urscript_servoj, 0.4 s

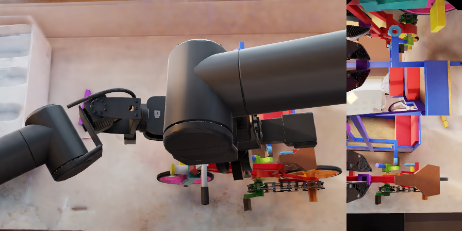R joints 75 -166 -75 -107 72 -89 13, 305 -94 186, 1 -25 -97, -100 -3 0, 18. L joints -57 48 -88 -98 -128 8 31, 396 -51 181, 4 -96 -27, 100 4 -1, 18. Camera 159 0 909, 32 6 -94, 2 -100 -6
servoj([1.3109, -2.9034, -1.3087, -1.8711, 1.2481, -1.5560, 0.2212]) # right
rq_move(212) # right
servoj([-1.0001, 0.8340, -1.5439, -1.7169, -2.2305, 0.1483, 0.5411]) # left
rq_move(212) # left

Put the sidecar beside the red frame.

rq_move(255) # right
servoj([-0.9977, 0.8444, -1.5438, -1.7476, -2.2355, 0.1525, 0.5252]) # left
rq_move(255) # left
